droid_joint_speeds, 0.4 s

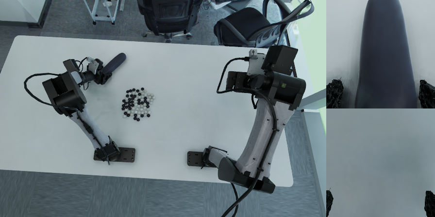R joints -14 76 99 -83 -5 -11, 274 -282 326, 50 -3 -86, -4 -100 1, 94. L joints 31 129 76 -10 53 53, 464 351 16, 64 -55 -54, -62 -78 7, 78. Camera -28 -6 886, 31 1 -95, 6 -100 1

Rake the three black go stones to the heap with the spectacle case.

[0.00, 0.00, 0.00, 0.00, 0.00, 0.00, 0.00, 0.01, -0.02, 0.01, -0.03, 0.00, 0.02, 0.14]
